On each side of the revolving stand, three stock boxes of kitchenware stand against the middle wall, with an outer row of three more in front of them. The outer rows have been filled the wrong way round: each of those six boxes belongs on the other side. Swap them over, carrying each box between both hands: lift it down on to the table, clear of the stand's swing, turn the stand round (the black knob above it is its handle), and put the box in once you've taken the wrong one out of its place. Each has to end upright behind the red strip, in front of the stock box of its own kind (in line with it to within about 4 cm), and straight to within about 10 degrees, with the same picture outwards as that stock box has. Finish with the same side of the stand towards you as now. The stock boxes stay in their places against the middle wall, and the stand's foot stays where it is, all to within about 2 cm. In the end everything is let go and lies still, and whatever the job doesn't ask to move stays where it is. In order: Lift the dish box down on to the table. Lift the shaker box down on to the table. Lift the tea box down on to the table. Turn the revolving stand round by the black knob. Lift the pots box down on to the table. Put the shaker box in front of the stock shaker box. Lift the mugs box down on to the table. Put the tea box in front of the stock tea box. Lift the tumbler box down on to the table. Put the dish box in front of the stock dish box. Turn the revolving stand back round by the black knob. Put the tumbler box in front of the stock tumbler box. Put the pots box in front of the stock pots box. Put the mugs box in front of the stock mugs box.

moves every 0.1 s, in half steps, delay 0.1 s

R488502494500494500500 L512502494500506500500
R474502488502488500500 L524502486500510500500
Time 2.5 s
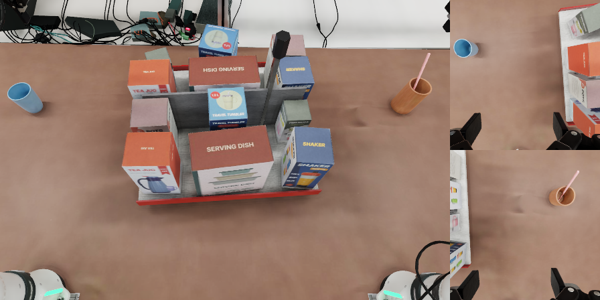C563 R641611381504600495599497512090e636561268 L388609382499600499600501495089e375559265

R440508475504472502500 L554510469502524500500
R412514461508458502500 L582516451504538500500
R379522441512444504500 L607526431506550498500
R361530423514436506500 L623534413508558498500
R351540411514432508500 L631544401508562496500
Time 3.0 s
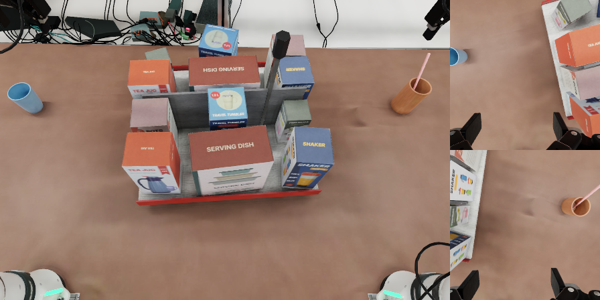C563 R624615378503600498593497536090e635559262 L404613376498600500596502474089e377559261

R351548405514430510500 L631552395508564494500
R355558405512428510500 L629562393508566494500
R357566409512428510500 L627568397506566494500
R359572413510428512485 L627576399506566492485
R357576417510428512485 L627580401506564492485
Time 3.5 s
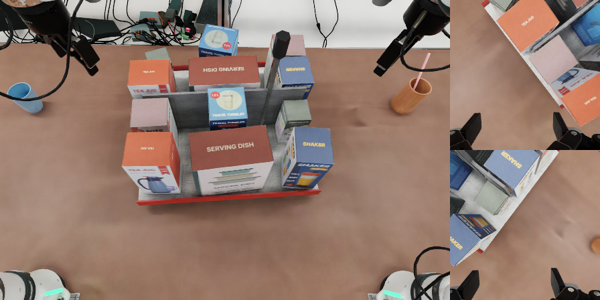C563 R591627362496600504564499577082e632557248 L434627358502600503575501434082e378558249

R359580419508428514469 L627584405506564492468
R357582421508428514482 L625586405504564492483
R359584421508428514476 L625588405504566492477
R359586423506428516491 L627592407504566492492
R361588427504430516493 L623594415502562490493
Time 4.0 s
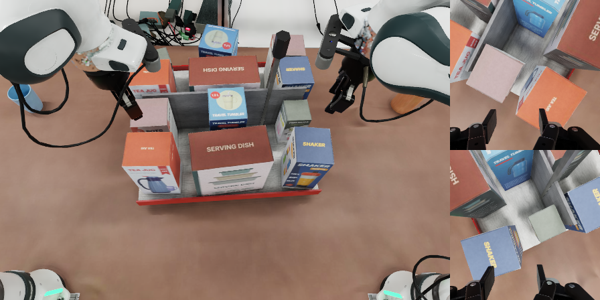C563 R565643349487599503527501596051e631557245 L457642343506600504547501412051e380558247

R365590433502434514500 L623596421500560492500
R382582451502444512500 L607588437500552492500
R396576463500452510500 L594578449498544492500
R430552481498468508500 L564550469498530494500
R456530494498480508500 L538528484496520494500
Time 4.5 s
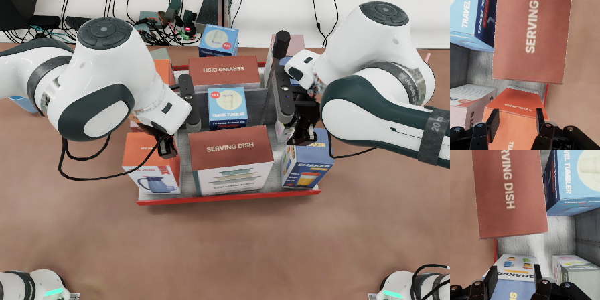C563 R544658338482598498491501600050e628558248 L476659330510599503518501402050e383558250

R476510504500490506500 L518508494498512496500
R484496506500494506500 L510496498498508496500
R486490506500496506500 L508492498500504496500
R488490506 L508490498
R488490506 L508492498
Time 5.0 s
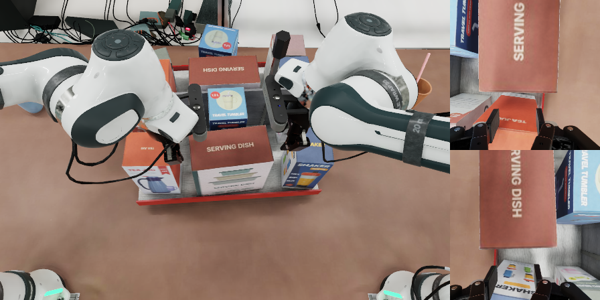C563 R543660338481598497488501599050e627558250 L477661329510599502514501401050e384558252

R488490506 L508492498
R490490506 L508492498
R494494506 L506492498
R498498504 L502494498
L500494500
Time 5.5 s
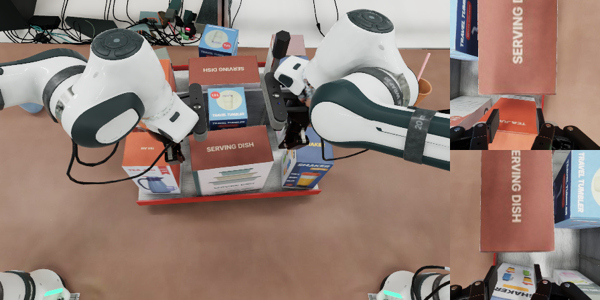C563 R541659338479598497487501599050e627558250 L478660329512599502513500401050e384558252

L498496500
L498496500
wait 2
L496498498
L496498498
L496500498
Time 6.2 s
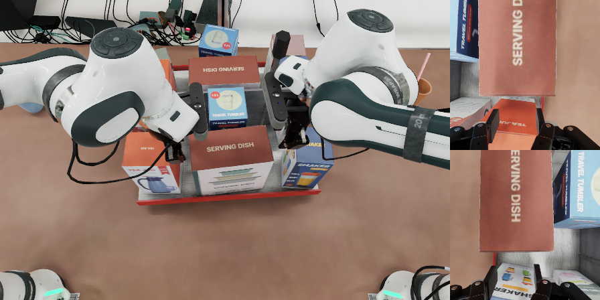C563 R541659338479598496487501599050e626558252 L479660329512599502513500401050e384558252

L496500498
L496500498
L496500498
R500522500 L496524500
R500546500 L498548500
R500580500 L502582502
R500606496 L510608504
R494604490 L520610508
R488588486 L526600510
R478552484 L528568514
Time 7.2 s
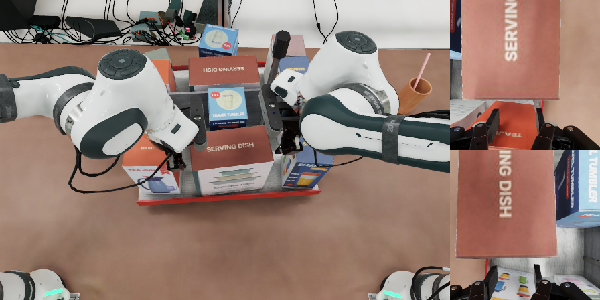C563 R541675340479598496487501599050e624559257 L479673328513599501513499401050e386559255

R474522484 L530542516502500500500
R480504484 L522522518
R486494486 L518512518
R490494490 L516510516
R494496492 L516512516
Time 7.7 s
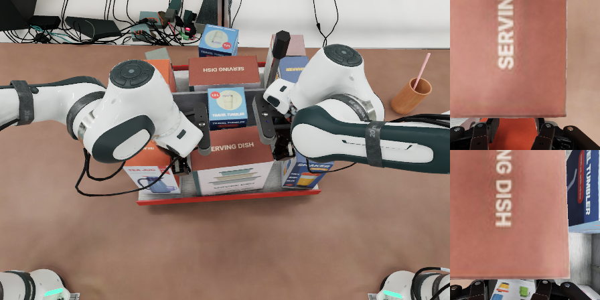C563 R538678339478598495486501599050e622560260 L480676328514599500513498401050e388560259

R494496492 L514512516
R494496492 L514514514
R494496492 L512512510
R494496492 L508510504
R496496492 L508504502
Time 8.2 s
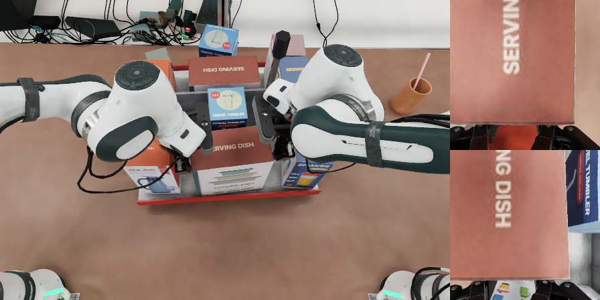C563 R538678339478598496487501599050e622560260 L481678330512599501513500401050e389560261

R496496492 L508498502
R496496492 L508496500
R496496492 L508496500
R496496492 L508496500
R496496492 L508496500
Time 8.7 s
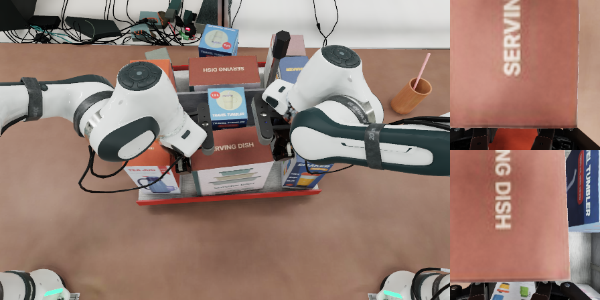C563 R538678339479598496487501599050e622560260 L481679330512599501513500401050e389560261

R496496492 L508496500
R496496492 L508496500
R496496492 L506496500
R496496494 L506496500
R496496494 L506496502
R476492488502500504500 L528490502502502494500
R456488484502500508500 L548484504504502490500
R436482481502498510500 L570476505504502486500
R418478477502498514500 L588470505506502480500
R414472477502498514500 L590464507506502480500
R412466477502498516500 L594456507506502478500
R412446477502500516500 L594438509506502478500
R410428479502500518500 L596418509508502476500
R410410477502500518500 L594400507506502476500
R408394475502500518500 L594384503506502476500
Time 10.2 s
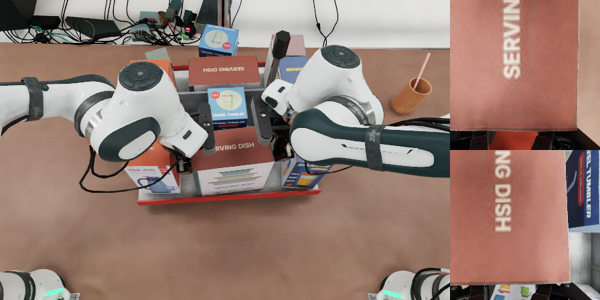C563 R538676338479598497488501599050e623560258 L482677330512599501512500401050e389560260

R412386457502498518500 L584376483508500476500
R417386439502498518500 L576376465508498476500
R425394415502494516500 L575384441508494474500
R431404395500492516500 L573394423508492472500
R443424367500490516500 L577410397506490468500
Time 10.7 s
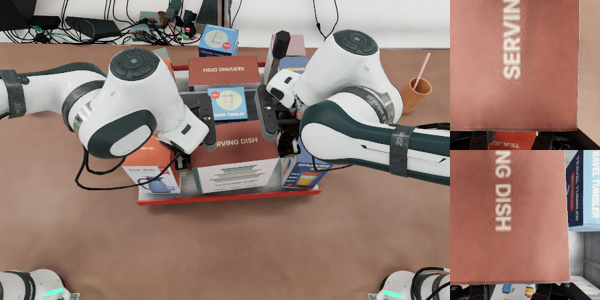C563 R539663334480598499487498599050e627558249 L483665325512599504513502401050e386559253

R450440344500488516500 L579426379506488466500
R466454326498486518500 L593438365504486466500
R480460320498484518500 L605446363504484464500
R502464326498482520500 L639450375502484464500
R516464336498482520500 L667454390500482462500
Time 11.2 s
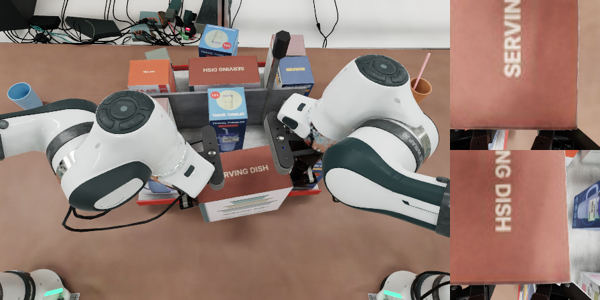C563 R545660311482598497481499598050e637559230 L490663299517598504519501402050e382558241

R543466364500480520500 L691452412498480462500
R559468385500478518500 L709450430494480460500
R577470417498476520500 L730452450492480462500
R589472441496476520500 L742456464490482466500
R600482467494474520500 L748462496494480468500
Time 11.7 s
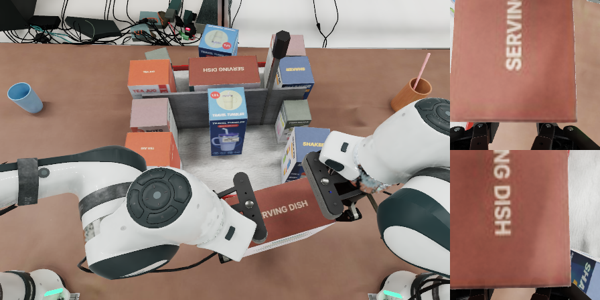C563 R567661295485599496471500596050e651566210 L514662277526596508529500404050e389560245

R606492485492474518500 L748466520496480470500
R606514511490474516500 L750482550500478470500
R606534529488474514500 L749496574504478472500
R602550535490474514500 L739514592508478474500
R598562533490474512500 L727528600512478476500
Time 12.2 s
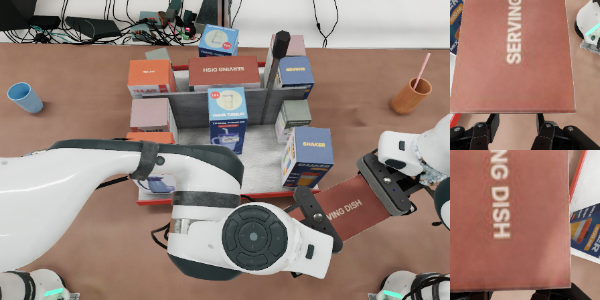C563 R598667301487599492458502591050e658571202 L548666276533593513543498410050e411570265

R580574527490476512500 L701536600514480478500
R566582519490476512500 L677536600516480480500
R540586508488480512500 L643532595516484482500
R522588496488484512500 L619524591516488482500
R494580484488488512500 L587516585514492484500
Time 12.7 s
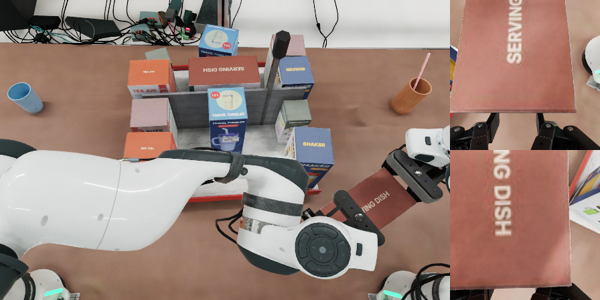C563 R619681311488599492447501585050e653567208 L573684280536591521553498415050e433589270

R476574472486492512500 L565508579514496486500
R468564462486494512500 L549496574512500486500
R468556456486496510500 L541486572512502488500
R476538462488498508500 L525482556510502492500
R484526470492498508500 L508488540506502498500
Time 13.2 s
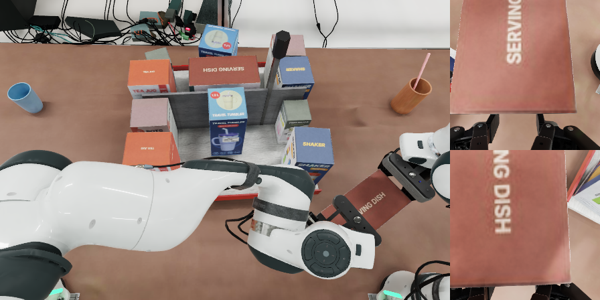C563 R620689313489599492446501584050e651563216 L575692282536591521554498416051e438595271

R508510494496500506500 L482490512504502502500
R534500518500500504500 L456494486502502506500
R532500518 L456494486502502506500
R530500514 L456494492504502506500
R526504508 L454492502504502506500
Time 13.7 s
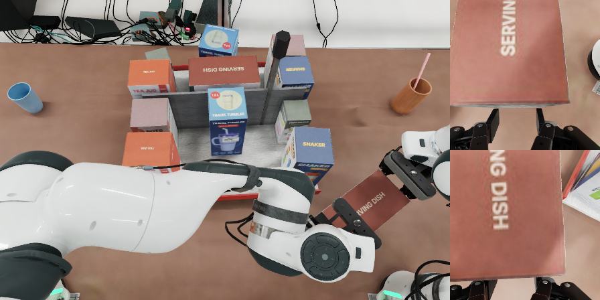C563 R622688316487599493448499585050e651563217 L575692278536591520554496416051e438595271

R524508502 L456490512506502508500
R524510500 L456488516506502508500
R524510500 L456488518506502508500
R522510500 L456490516506502508500
R518508500 L460496510506502508500
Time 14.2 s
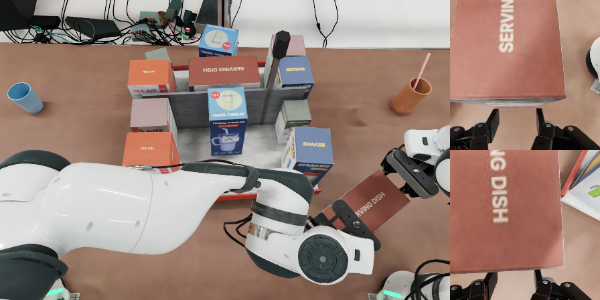C563 R623689316487599493447499585050e651562218 L573691279536591520554497416051e437593270

R510504500 L468502502504502508500
L482508494
L494510492
L504508494
R498498498 L508506496
